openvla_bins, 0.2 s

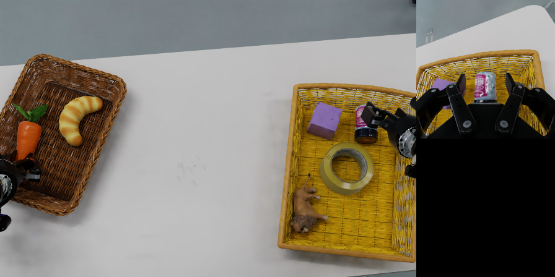R 386 -64 1164, -10 -44 89, 96 19 20, 70. L -419 42 1190, 0 -30 95, -98 -21 -6, 31. Camera 1167, 0 -35 -94

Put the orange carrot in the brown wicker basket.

125 129 142 128 128 128 207 128 129 128 129 128 128 164
